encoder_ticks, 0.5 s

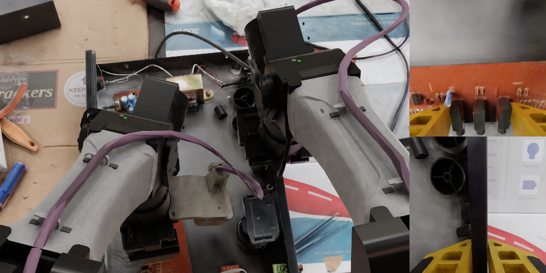R joints 10 110 80 -49 2 7, 394 -96 74, 19 0 -98, 5 -100 1, 11. L joints -17 107 68 -50 1 65, 310 64 33, -1 -1 -100, -99 -14 1, 49. Camera 62 10 802, 44 -2 -90, -5 -100 0
2159,3305,2962,1490,2068,2127,11,1853,3271,2818,1475,2056,2788,49

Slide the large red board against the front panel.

2159,3305,2961,1491,2068,2126,4,1895,3249,2789,1479,2047,2893,43
